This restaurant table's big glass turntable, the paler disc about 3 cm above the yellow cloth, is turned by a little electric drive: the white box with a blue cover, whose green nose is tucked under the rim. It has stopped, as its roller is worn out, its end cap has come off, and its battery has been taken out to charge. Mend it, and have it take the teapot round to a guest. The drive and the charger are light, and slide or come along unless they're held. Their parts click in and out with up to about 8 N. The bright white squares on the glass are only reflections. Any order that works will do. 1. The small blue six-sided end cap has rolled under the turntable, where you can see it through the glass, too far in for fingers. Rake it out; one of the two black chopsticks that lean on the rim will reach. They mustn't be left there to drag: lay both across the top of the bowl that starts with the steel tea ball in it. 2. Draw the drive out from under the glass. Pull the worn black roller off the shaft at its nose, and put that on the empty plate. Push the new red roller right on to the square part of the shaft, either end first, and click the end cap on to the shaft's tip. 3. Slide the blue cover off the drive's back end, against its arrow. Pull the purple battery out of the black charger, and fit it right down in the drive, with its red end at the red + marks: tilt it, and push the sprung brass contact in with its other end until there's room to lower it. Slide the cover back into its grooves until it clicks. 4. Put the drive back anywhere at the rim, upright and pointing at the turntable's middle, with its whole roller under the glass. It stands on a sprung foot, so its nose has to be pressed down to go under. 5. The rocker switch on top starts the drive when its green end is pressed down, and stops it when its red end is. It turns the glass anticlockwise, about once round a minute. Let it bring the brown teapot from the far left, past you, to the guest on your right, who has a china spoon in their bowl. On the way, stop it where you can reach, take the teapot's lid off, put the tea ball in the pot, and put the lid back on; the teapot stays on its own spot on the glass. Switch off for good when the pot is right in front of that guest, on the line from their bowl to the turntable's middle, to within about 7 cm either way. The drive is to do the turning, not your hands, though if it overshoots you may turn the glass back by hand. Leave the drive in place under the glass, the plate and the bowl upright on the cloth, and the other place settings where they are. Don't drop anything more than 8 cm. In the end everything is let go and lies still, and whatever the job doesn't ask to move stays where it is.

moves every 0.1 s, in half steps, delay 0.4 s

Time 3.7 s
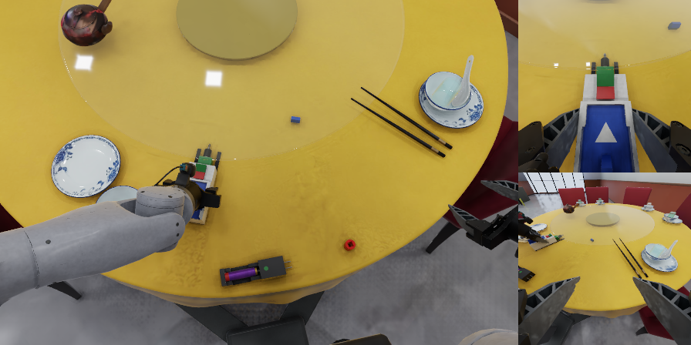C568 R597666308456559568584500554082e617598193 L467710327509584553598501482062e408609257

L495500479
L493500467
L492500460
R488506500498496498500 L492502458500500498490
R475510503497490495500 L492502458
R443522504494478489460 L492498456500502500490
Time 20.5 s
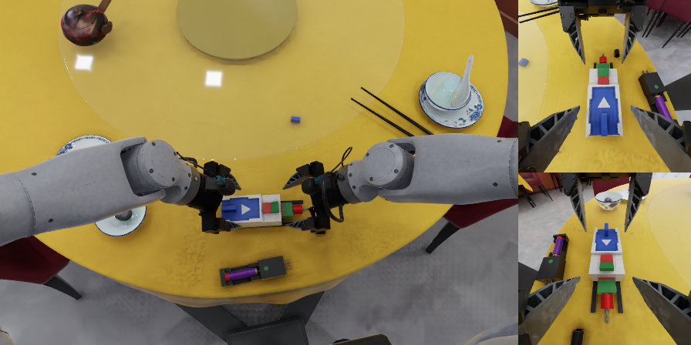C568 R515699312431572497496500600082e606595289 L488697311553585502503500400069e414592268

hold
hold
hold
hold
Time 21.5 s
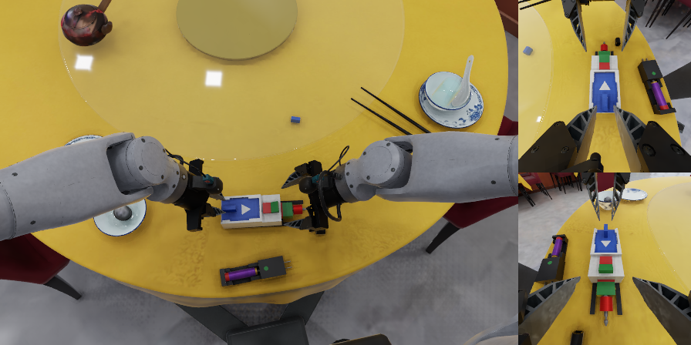C568 R515700313431573498497500600082e605595290 L483697311548587502503501400026e412589266

R484512498 L510508501
R492504497 L506502499
L504500501
L504500501
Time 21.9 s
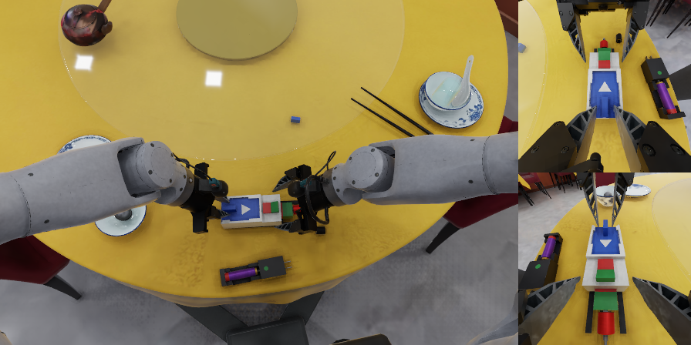C568 R510705313431573498497500600082e600599293 L485701311548588502503501400026e414592268

L504500501
L504500501
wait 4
R500500500500500500468 L502500500500500502474
R500500500500500500468 L500500500500500502474
R500500500500500500481 L500498500500500500487
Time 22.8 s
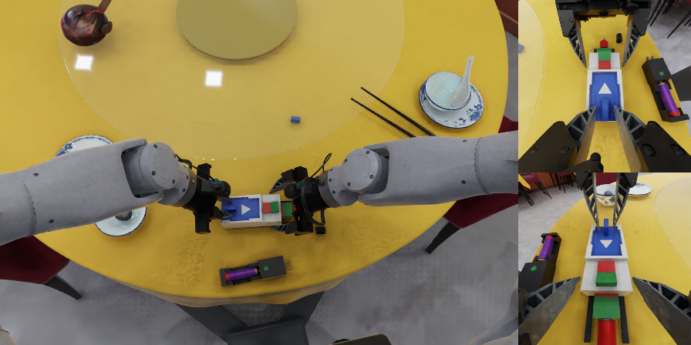C568 R509706312431572497497500600082e599600294 L486702311548587502503501400026e415593269

R500500500500500500489 L500498500500500500492
R500500500500500500489 L500500500500500500492
R500500500500500500489 L500500500500500500492
L488500500
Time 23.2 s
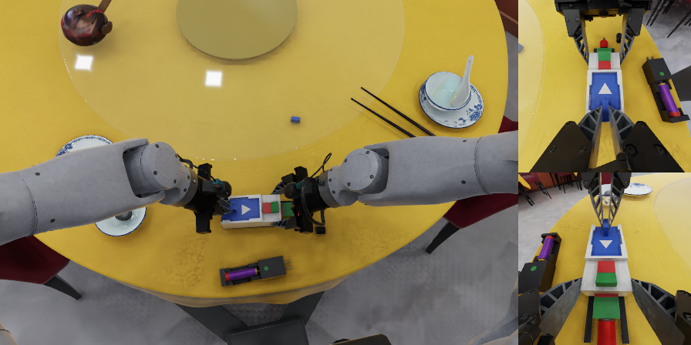C568 R508706312431572497497500600062e599600294 L486702311548588502503500400009e415593269

L476500501
L460504498
L448506499
L436506499
L434504499
L431506500
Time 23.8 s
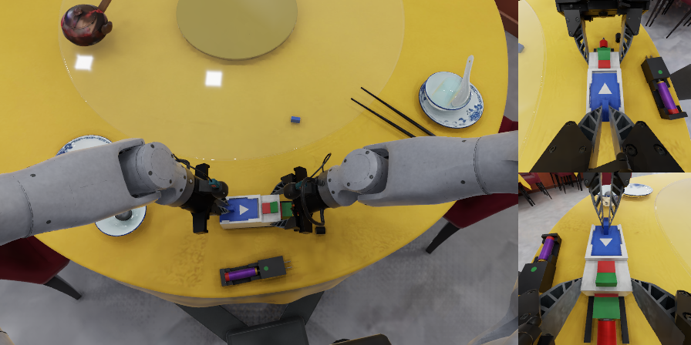C568 R508706312431572497496500600062e599600294 L484702311549587502502501400009e414592268

L431506500
L436510499499498504492
L442516498
L464530499499498508492
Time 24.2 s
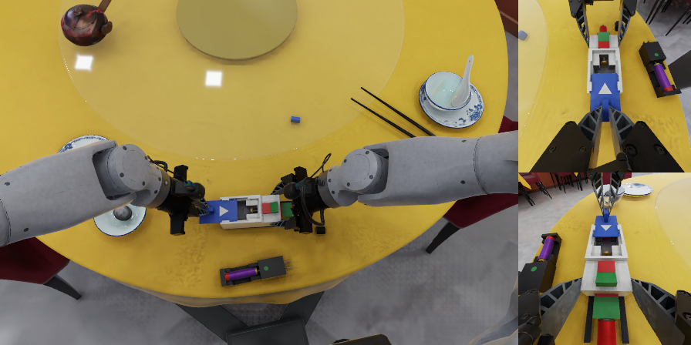C568 R508706312431572497496500600062e599600294 L472702310549587502502500400009e410592264

L478546499498498512492
L495542495499502508492
L499532496
L499516496498500502518
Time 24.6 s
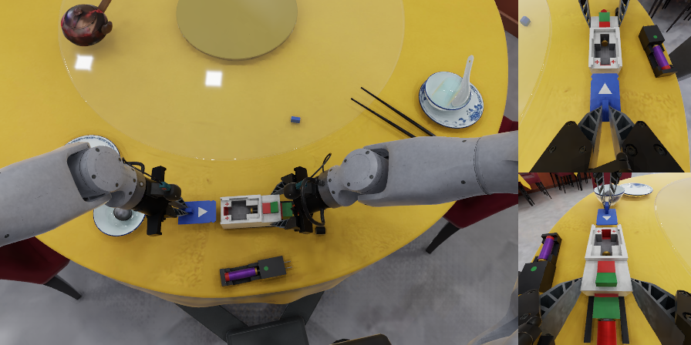C568 R508706312431572497497500600062e599600294 L460705311546589503504501400009e407592261

L499506496498500500518
L498502498500500500513
hold
hold
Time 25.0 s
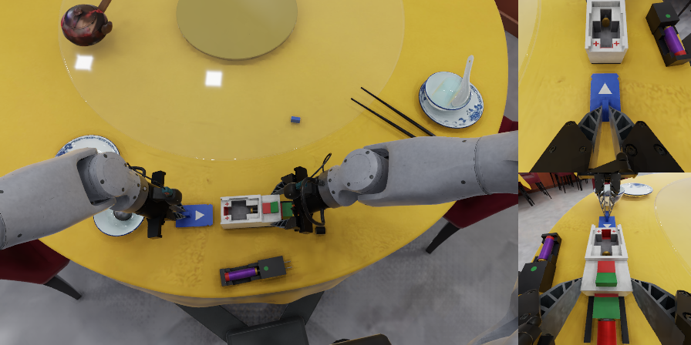C568 R508706312431572497497500600062e599600294 L459711311543590502503500400011e409595263

L498504498
hold
hold
hold
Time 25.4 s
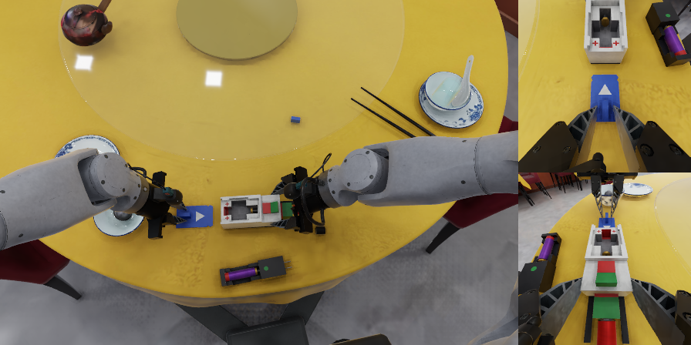C568 R508706312431572497497500600062e599600294 L459711310543590502503500400025e409595263

hold
R500500500500500500521 L490480501
R500498500500500500521 L482460499
R504488501500500500515 L505456482500496498509
R506478499 L532464458501494496509
R514452498 L567480429501492494505
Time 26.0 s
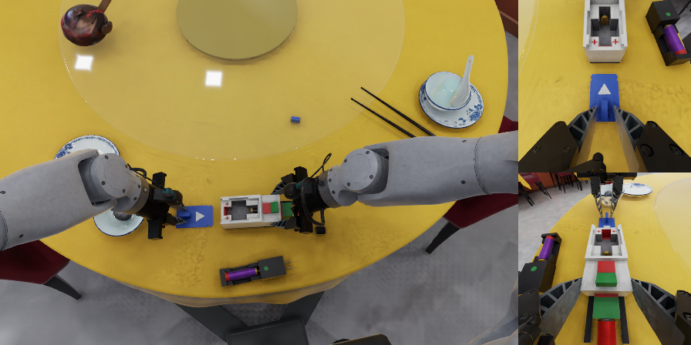C568 R508706312431572497497500600067e599600294 L459711310543590501503500400025e408594261

R522432499 L587490417501490492500
R519434480502496502500 L596496407499492492500
R512446455501490504500 L596498407499490492500
R502478415499484504480 L589496416499492492500
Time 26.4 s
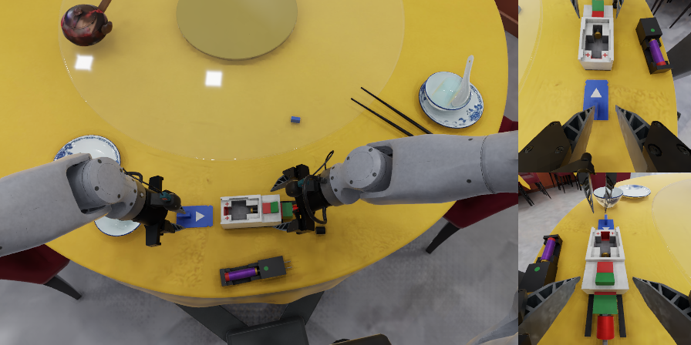C568 R510703312431573497497500600082e601598293 L462705304543590504507500400033e405591257

R495500396499480504480 L578496422497494492500
R492532390498484502489 L554496447499496494500
R490556400498490502500 L535498465499498496500
R494556418496494501500 L518498488
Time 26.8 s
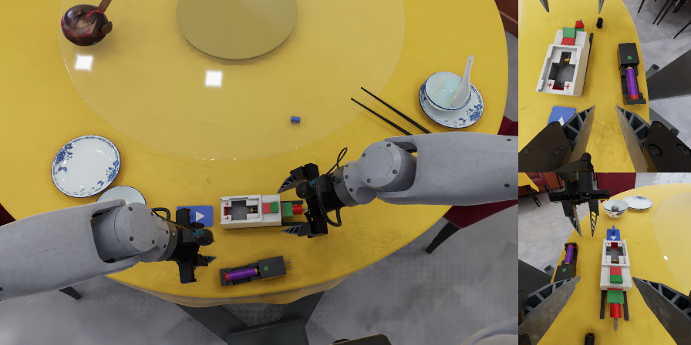C568 R513692306431572494491499600078e608592288 L479704287546588508515501401033e402593253

R497544439494498499500 L509498495
R496522469 L504496501
R498508486 L504498501
R499502496
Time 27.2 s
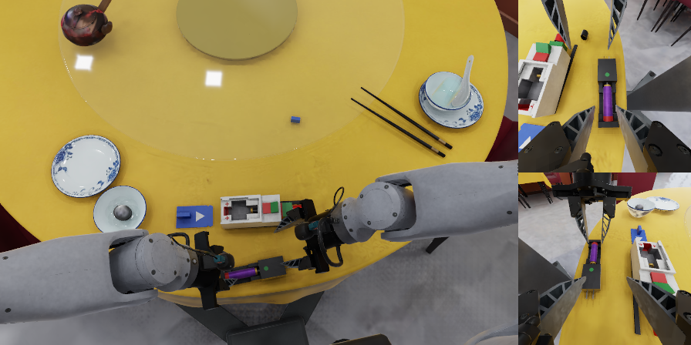C568 R512699288430571489483498598063e608595287 L489704278549587509518500402033e402597252

hold
hold
hold
hold
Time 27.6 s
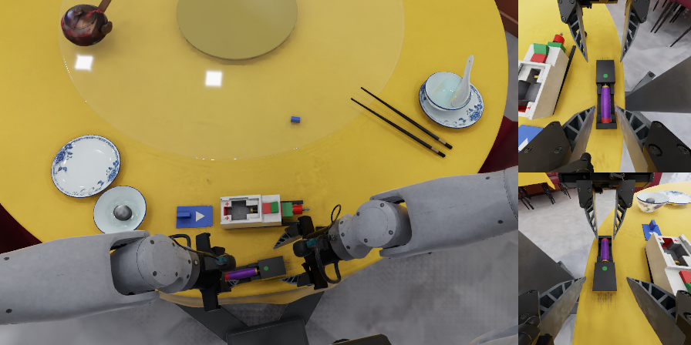C568 R511703282431571487482500598063e607598288 L489704278549587509518500402033e402597252

hold
R492506499 L504510499
R486514496 L508522497500500502500
R477522493 L512528498
R471528490 L514528500
R473524490 L514524500
R479520491 L512518500
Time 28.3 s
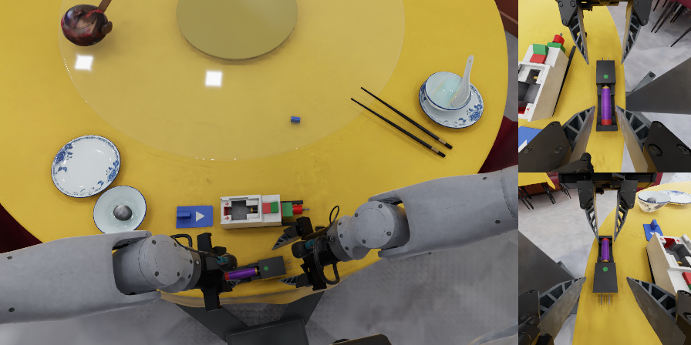C568 R510704282431571487482500598063e606599289 L490705278549587509518500402033e402598253

R489510494 L506510501
R496504497 L502504500
hold
hold
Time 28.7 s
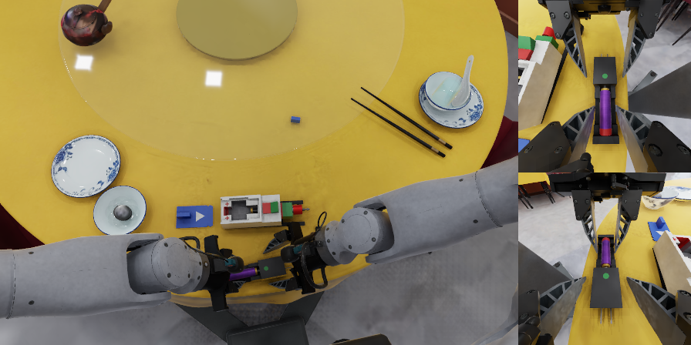C568 R505709280431571487482500598063e601604292 L493711278548587509518500402033e405602256

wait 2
R500500500500498500465 L502498502500500500474
R500500500500498500465 L500500502500500500474
R500498500500500500479 L500500500500500500486
R500498500500500500489 L498500500500500500490
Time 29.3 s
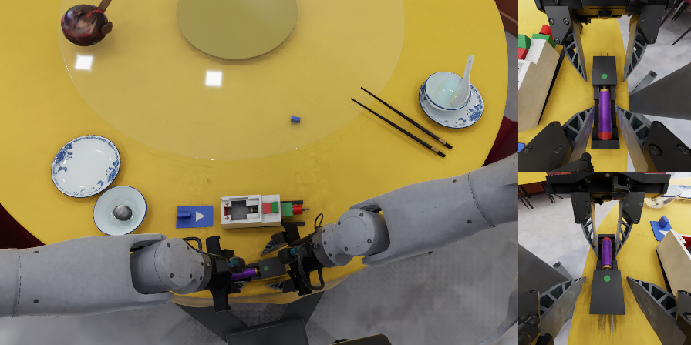C568 R505710280431571487482500598063e599605293 L493711278548587509518500402033e406603257

R500500500500500500489 L498500500500500500490
R500500500500500500489 L500500500500500500490
L500488500
L500476500
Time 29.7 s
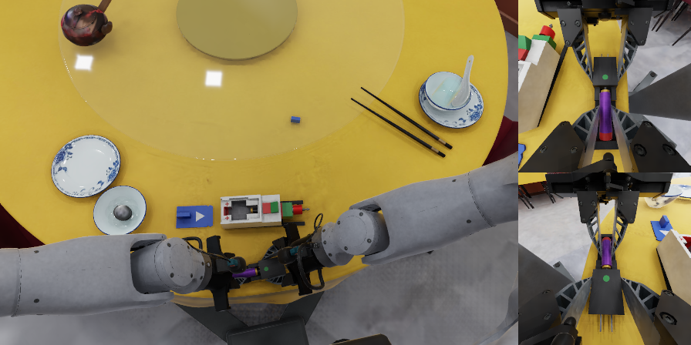C568 R505710280431571487482500598040e599605293 L493711278549587509518500402018e406603257

L500466500
L502464502
R502502500500500500540 L501462504
R502500500500500500540 L499460504
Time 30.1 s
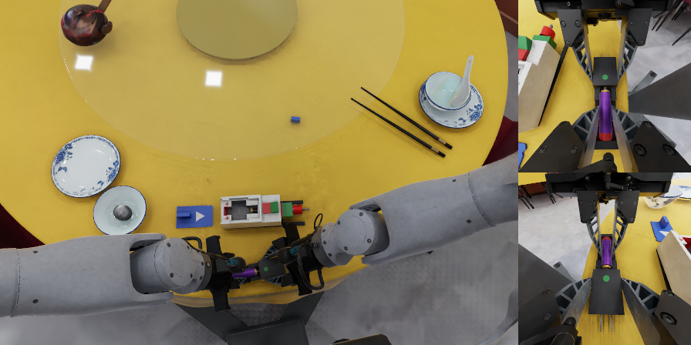C568 R504709280431571487481500598040e599604293 L493710277548587509518500402018e405602256

R506486501500500500532 L500460502
R512472502500500500513 L502460502
R523446507 L501462508502500502490
R533426513 L498464516
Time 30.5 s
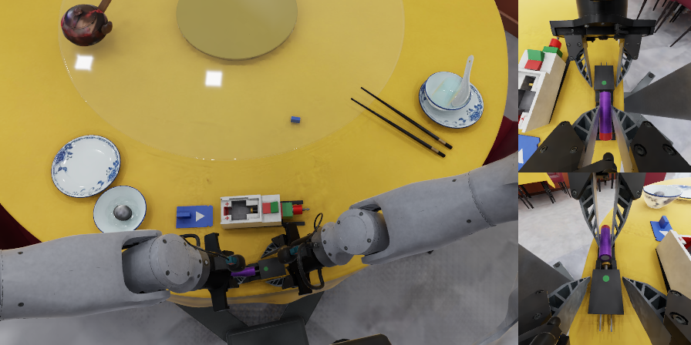C568 R504710280431571487482500598060e600604292 L493703277549587508518500402018e403598254

R527434552502510500500 L493474551501506510490
R520448586504516501500 L486486587499510520490
R515466605504518499500 L486490613501512522490
R512476617502520498500 L486492613501514522490
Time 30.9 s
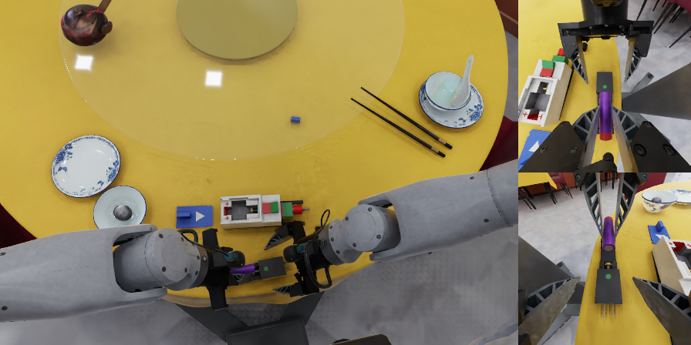C568 R508703280431571486481501598082e604599290 L493696278548587509518500402018e403594254

R514502603502514498500 L484496611501514522490
R516526587504508501500 L484498609503512523490
R514534555 L492512570502508514490
R511530534 L499524532501504506490
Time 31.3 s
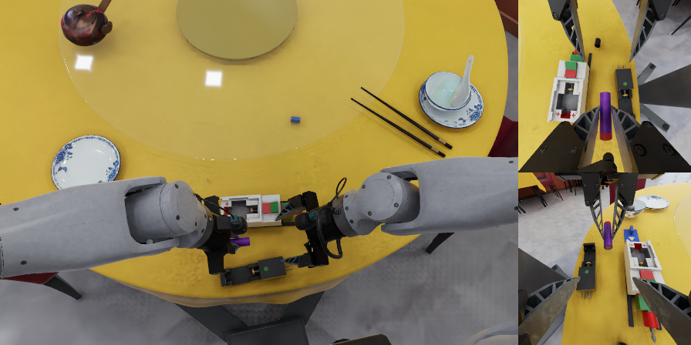C568 R513693299431572494493501600082e610593286 L489694296535594503509499400018e411589264

R502516514 L499522504
R497504504 L498510498
R496498497
hold
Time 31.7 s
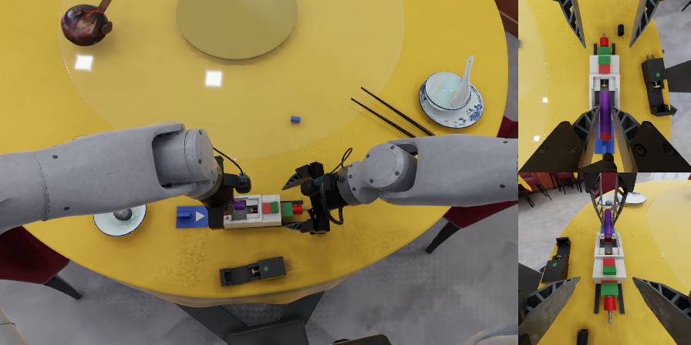C568 R516698312431572498497500600082e607594288 L487696312525597502503501400018e420587273

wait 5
R492508499
R484516500
R474528498
R468534497
R471530494
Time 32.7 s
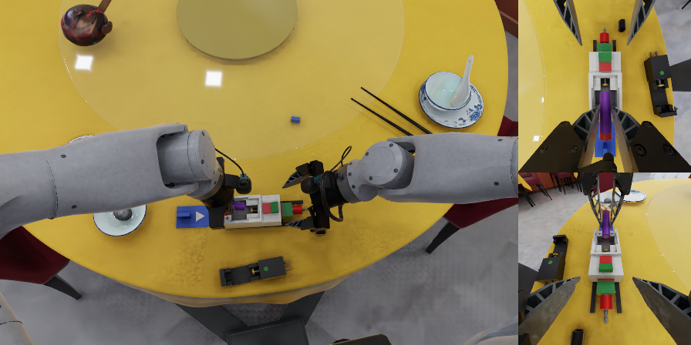C568 R515699312430572498497500600082e605595290 L487697311525597501503501400018e421588274

R477526495
R488514498498498500468
R496506499498498500468
R500502502500500500480
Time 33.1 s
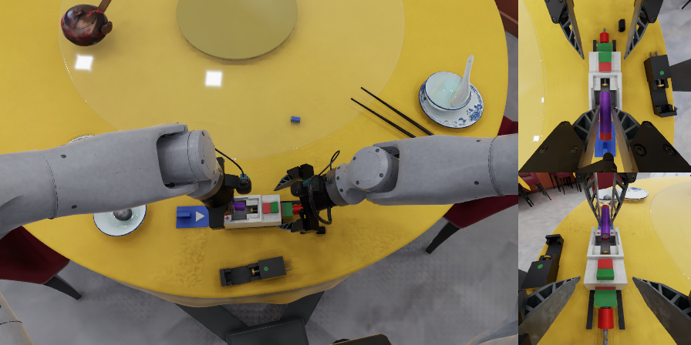C568 R510704312430572498497500600082e601598292 L487697311525597501503501400018e421588274

R500502502500500500489
R500500502500500500489
R500500502500500498489
hold
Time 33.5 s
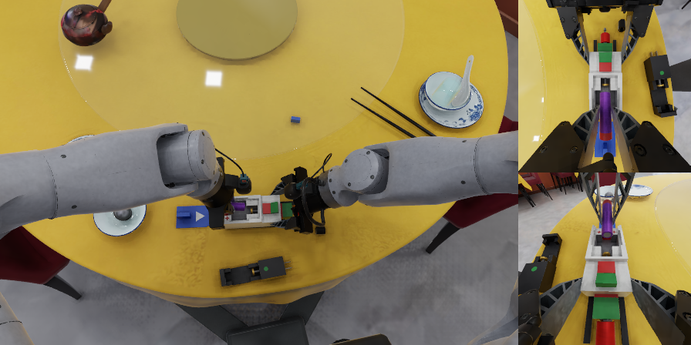C568 R508706312430572497496501600062e599600294 L487697311525597501503501400018e421588274

hold
hold
hold
L504508499
L508516499
